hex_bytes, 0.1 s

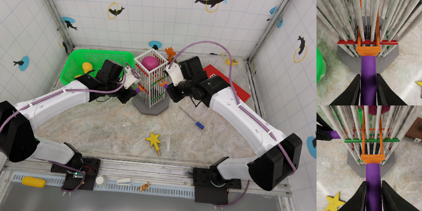R 64 597 443, -42 75 51, 77 0 64, 18. L -96 663 471, 50 76 42, 64 0 -77, 18. Camera 829, 2 85 52, 100 -2 0

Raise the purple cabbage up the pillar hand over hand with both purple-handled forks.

8097F97C78087D9809FFF7EE800817800800800FFF
